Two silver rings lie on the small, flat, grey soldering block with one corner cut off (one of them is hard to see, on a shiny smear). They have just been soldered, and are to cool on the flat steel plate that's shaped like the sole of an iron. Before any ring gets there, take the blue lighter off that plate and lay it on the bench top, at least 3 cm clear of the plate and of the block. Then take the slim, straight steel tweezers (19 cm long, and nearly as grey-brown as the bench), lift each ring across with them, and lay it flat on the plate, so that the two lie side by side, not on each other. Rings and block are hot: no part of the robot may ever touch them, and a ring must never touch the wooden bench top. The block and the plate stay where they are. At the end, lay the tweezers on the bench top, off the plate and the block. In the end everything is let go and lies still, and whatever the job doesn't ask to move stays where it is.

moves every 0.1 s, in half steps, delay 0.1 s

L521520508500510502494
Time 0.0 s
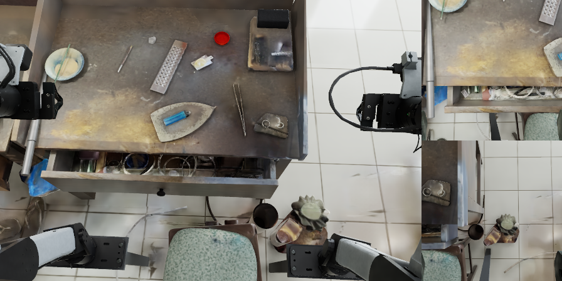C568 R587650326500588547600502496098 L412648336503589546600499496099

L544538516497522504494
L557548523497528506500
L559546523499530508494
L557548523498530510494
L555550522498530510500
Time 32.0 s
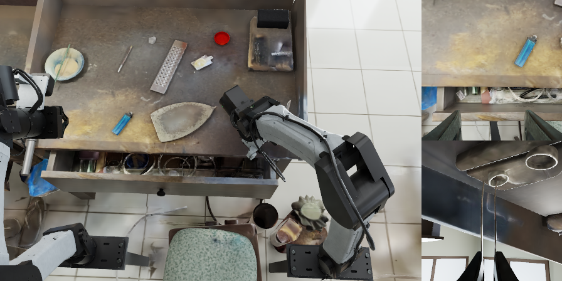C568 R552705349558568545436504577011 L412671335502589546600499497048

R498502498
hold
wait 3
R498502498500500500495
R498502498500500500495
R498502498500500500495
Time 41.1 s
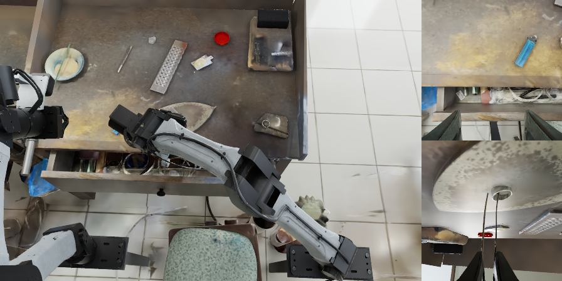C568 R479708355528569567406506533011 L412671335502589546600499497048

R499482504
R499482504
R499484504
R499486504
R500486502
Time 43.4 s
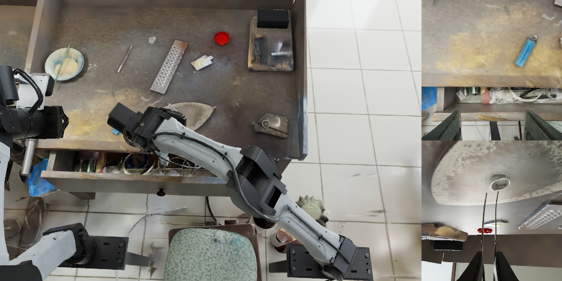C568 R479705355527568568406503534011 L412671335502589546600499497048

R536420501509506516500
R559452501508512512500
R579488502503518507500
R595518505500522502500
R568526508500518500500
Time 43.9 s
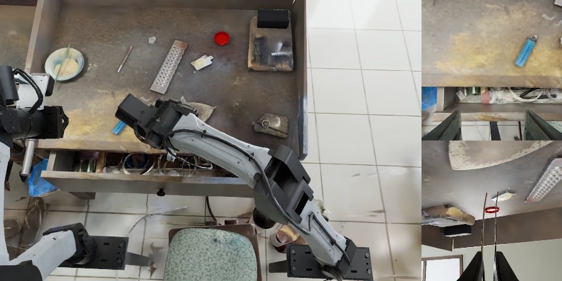C568 R487691354524566571408493538011 L412671335502589546600499497048

R566520506500516500500
R570516505502516502500
R591514505502520502500
R568508508502516502500
R566510506502518502500
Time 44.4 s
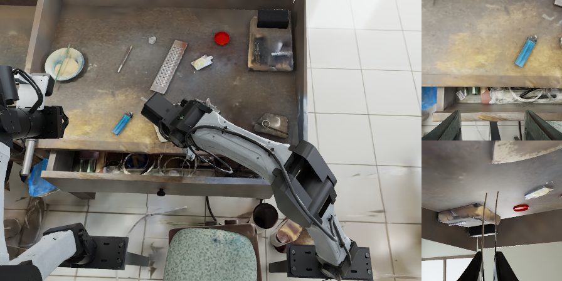C568 R502692354531566568412493547011 L412671335502589546600499497048

R571516503500518502500
R589520500500520502500
R566516504500516502500
R566514504500516502500
R571516503502516502500
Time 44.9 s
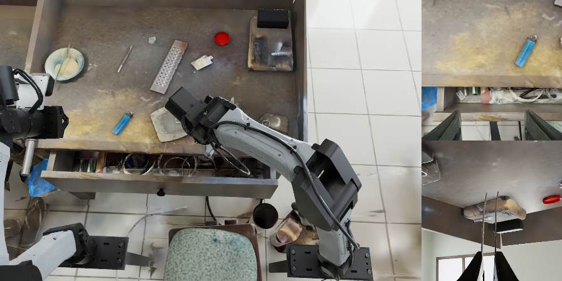C568 R516692354537566565417491556011 L412671335502589546600499497048

R589520500500520502500
R567516502500516502500
R559522501498514500500
R553530500496512499500
R559536499494514497500
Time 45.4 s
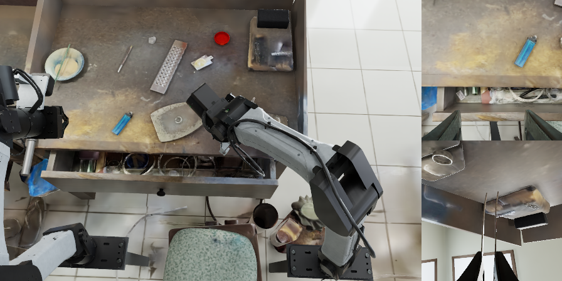C568 R529693354542566562423490563011 L412671335502589546600499497048

R553532502496512499500
R535524500496508499500
R520528500494506497500
R512534500492504497500
R513540498491504496500
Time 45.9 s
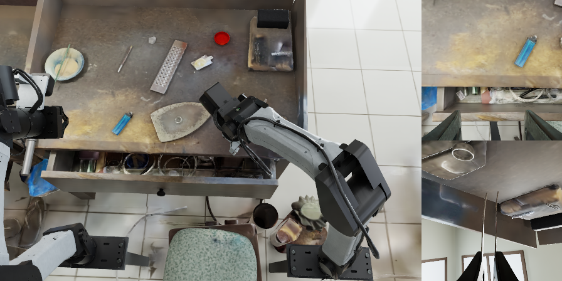C568 R536695354546566559427491567011 L412671335502589546600499497048

R513546498491504494500
R513552498489502494500
R513558498487502492500
R511560498487502492500
R511560498487502492500
R511554498487502492500
R511550498489502494500
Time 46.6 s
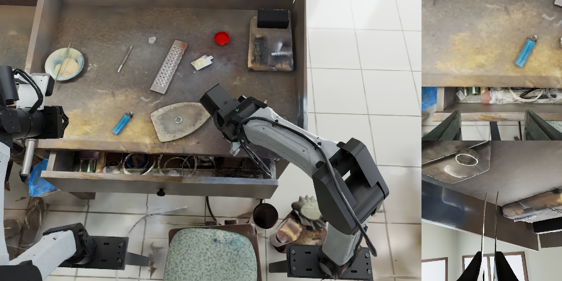C568 R537697353547566558427493568011 L412671335502589546600499497048

R511546498489502494500
R511546498489502494500
R511546498489502494500
R507540497491502494500
R502524498494502497500
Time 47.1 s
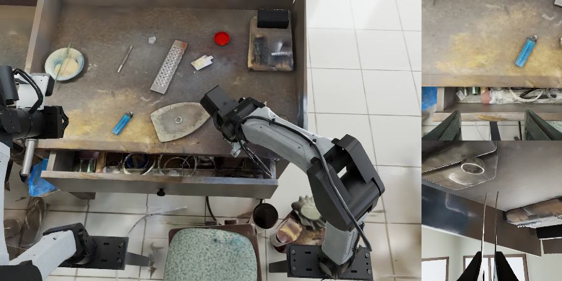C568 R538701353549567556427497568011 L412671335502589546600499497048

R498510500
hold
hold
hold
hold
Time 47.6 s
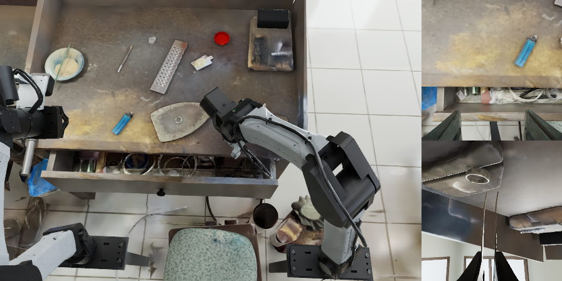C568 R538704353550567554428499569011 L412671335502589546600499497048

R496500499500498502500
R494498499
R492498499
R490498498500496500500
R490498498
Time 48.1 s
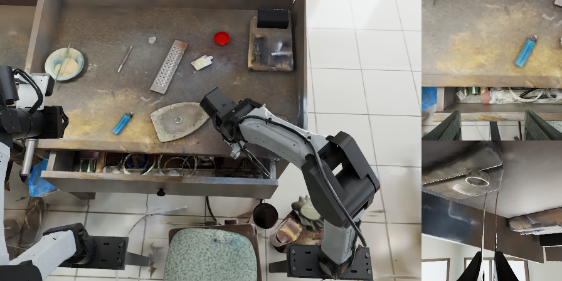C568 R538704353550568554428499569011 L412671335502589546600499497048

R491504496498496498500
R492510497
R494514497497498495500
R496516497497498495500
R496516497497498495500
R496514497496498497500
R496508497
